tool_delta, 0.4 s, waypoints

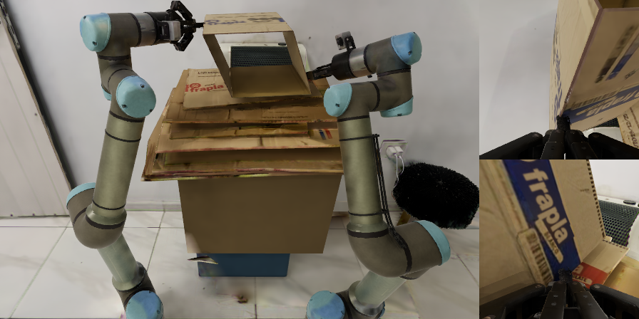R 215 324 948, -61 44 66, 73 0 68, 1. L -116 173 933, 65 8 76, 1 99 -12, 0. Camera 1213, 0 56 83, 100 -1 0

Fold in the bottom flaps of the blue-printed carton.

R500502497500500500499 L549484547510505510500
